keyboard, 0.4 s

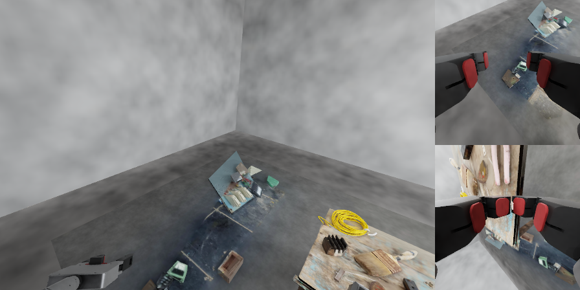R 504 795 399, 48 72 51, -49 70 -52, 2. L -439 832 579, -4 67 74, 100 3 3, 106. Base. Camera 824, 1 40 92, 100 -3 0

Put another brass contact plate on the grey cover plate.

R> d1 r25 w1 x2
